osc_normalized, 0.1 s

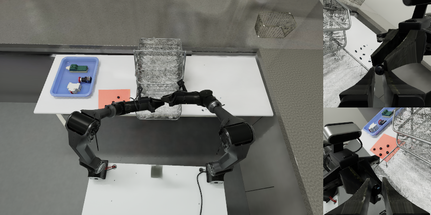R 319 -30 199, 22 89 -41, 75 -42 -51, 16. L 306 -18 179, 29 -94 -19, -75 -35 56, 14. Camera -161 -27 978, 48 1 -88, 3 -100 0

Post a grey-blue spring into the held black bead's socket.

[0.017, 0.001, 0.021, 0.000, 0.000, 0.000, 0.68, 0.000, 0.000, 0.000, 0.000, 0.000, 0.000, 1.00]
